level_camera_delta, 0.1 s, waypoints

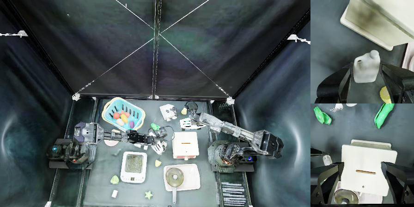R 226 1041 347, -14 98 11, 98 13 12, 60. L 84 1193 276, 62 79 4, 47 -33 -82, 39. Camera 1261, 3 90 44, 100 -3 0

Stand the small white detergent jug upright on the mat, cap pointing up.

R500499500500500500500 L503496496509510491490
